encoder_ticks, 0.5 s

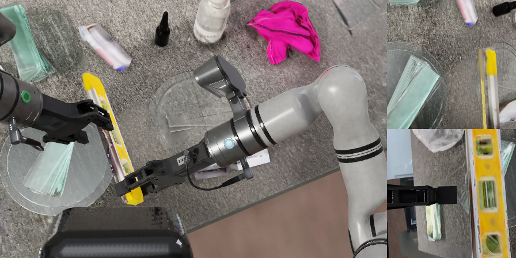R joints 29 99 -86 -95 -84 -100 205, 230 -29 139, -21 79 -58, 15 -56 -82, 42. L joints -50 -91 87 111 101 101 -260, 310 31 174, 14 -55 -82, 21 -80 57, 39. Camera 4 4 864, 40 -16 -90, -7 -99 15
2383,3178,1073,964,1090,910,4386,42,1481,1016,3039,3307,3194,3197,-914,39

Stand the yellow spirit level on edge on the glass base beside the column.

2383,3179,1072,964,1091,910,4386,0,1490,976,3084,3295,3249,3165,-899,38
